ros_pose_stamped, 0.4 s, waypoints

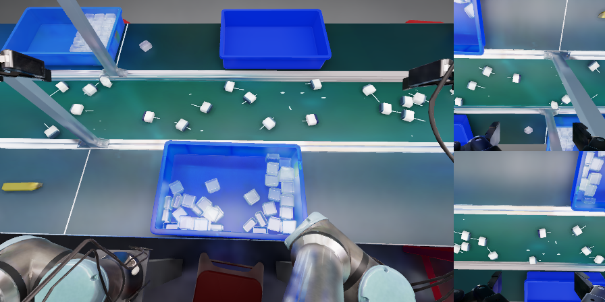R 376 -380 417, 46 0 -89, -1 100 0, 88. L 379 390 431, 48 2 -88, -2 100 2, 87. Camera 74 -7 765, 41 2 -91, 2 -100 -1
right_pose: {position: {x: 0.3762, y: -0.3795, z: 0.4173}, orientation: {x: -0.007, y: 0.971, z: 0.001, w: 0.238}}
right_gripper: {position: 0.0876}
left_pose: {position: {x: 0.3795, y: 0.3902, z: 0.4309}, orientation: {x: -0.006, y: 0.968, z: 0.010, w: 0.250}}
left_gripper: {position: 0.0873}

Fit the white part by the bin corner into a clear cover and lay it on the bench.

left_pose: {position: {x: 0.4200, y: 0.3610, z: 0.3909}, orientation: {x: -0.080, y: 0.973, z: -0.010, w: 0.217}}
